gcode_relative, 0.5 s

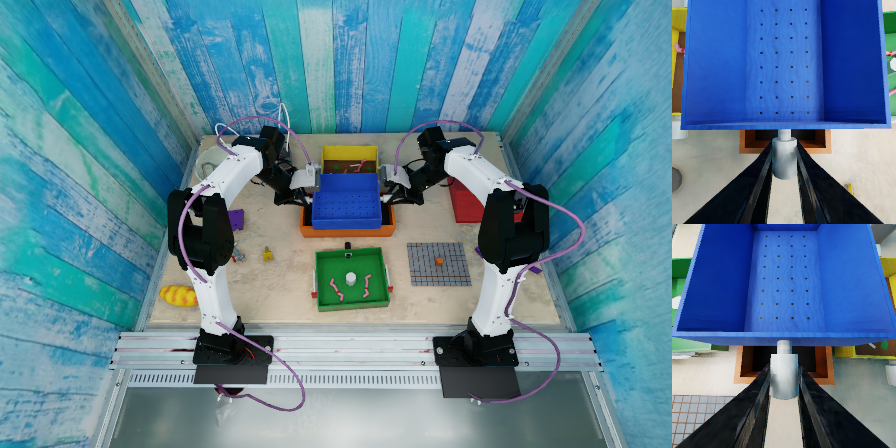R 392 -111 119, 0 63 -77, 100 1 0, 22. L 389 135 118, 1 -50 -86, -100 -1 0, 22. Camera -108 22 852, 49 3 -87, 1 -100 -2

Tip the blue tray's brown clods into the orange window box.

T1 G91 G1 X0.5 Y-0.2 Z0.4 A0.0 B0.0 C0.0 S0.0
T2 G91 G1 X0.1 Y-0.3 Z0.0 A0.0 B0.0 C0.0 S0.0
